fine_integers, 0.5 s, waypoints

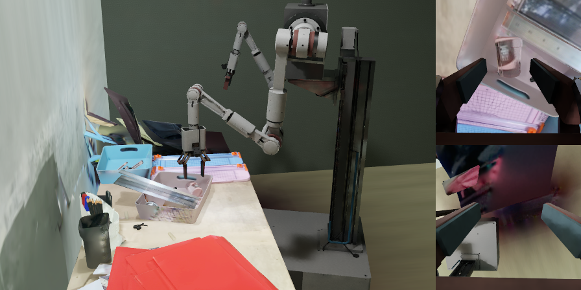R 447 -412 227, 25 0 -97, -1 -100 0, 78. L 436 414 80, 0 1 -100, 86 51 1, 60. Base. Camera 30 2158 857, 17 -92 -34, -98 -18 0
44667,-41238,22699,-31137,105,-3874,7799,43634,41434,7984,-15609,-27255,-174,5985,0,0,0

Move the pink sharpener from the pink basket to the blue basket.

44663,-41237,22701,-31137,105,-3871,7799,43619,41743,2861,-15420,-27432,-55,6183,5,0,4
